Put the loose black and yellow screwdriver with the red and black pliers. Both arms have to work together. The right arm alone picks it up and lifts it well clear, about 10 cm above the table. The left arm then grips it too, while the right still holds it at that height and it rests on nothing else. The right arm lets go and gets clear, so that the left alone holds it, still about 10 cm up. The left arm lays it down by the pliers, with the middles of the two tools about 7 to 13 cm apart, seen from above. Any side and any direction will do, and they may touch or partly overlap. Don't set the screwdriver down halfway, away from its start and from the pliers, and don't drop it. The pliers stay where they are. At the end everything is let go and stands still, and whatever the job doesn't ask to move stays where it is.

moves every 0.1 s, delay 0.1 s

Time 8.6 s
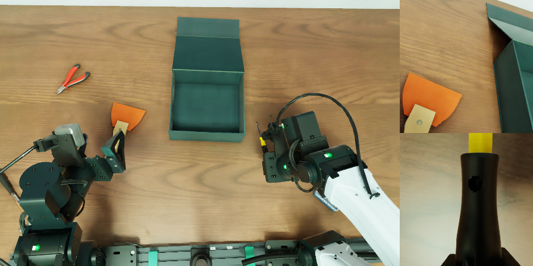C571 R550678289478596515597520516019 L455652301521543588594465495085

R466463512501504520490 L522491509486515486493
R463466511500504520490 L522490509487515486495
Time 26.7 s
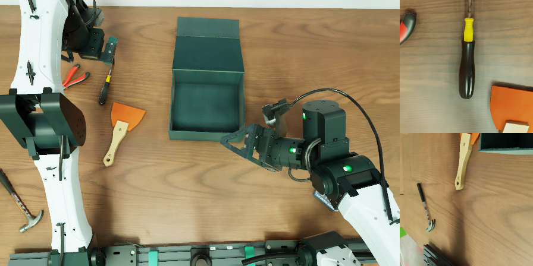C571 R524650294418551523553585501097 L440663352499600498599500487099

hold
hold
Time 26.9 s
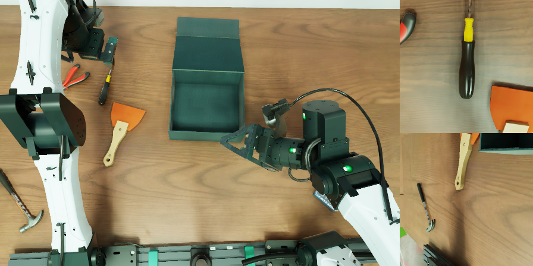C571 R524650294418551523553585501097 L440663352499600498599500487099

hold
hold
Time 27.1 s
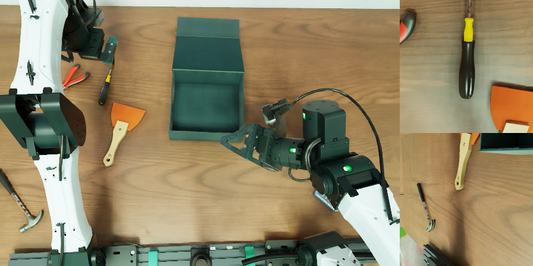C571 R524650294418551523553585501097 L440663352499600498599500487099

done
